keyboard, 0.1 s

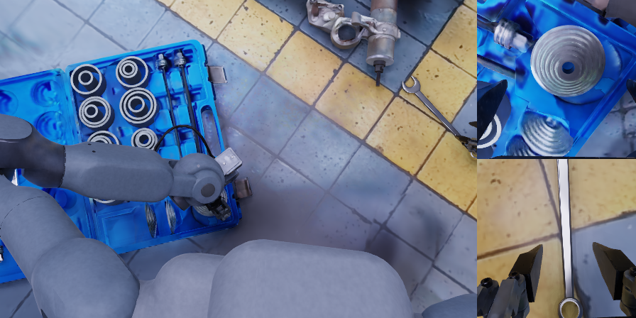R 552 1383 291, -32 87 38, 76 0 65, 49. L -72 1343 130, 0 100 0, 64 0 -77, 101. Camera 1442, 0 99 16, 100 0 0

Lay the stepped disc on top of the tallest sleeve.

L> f10 w1
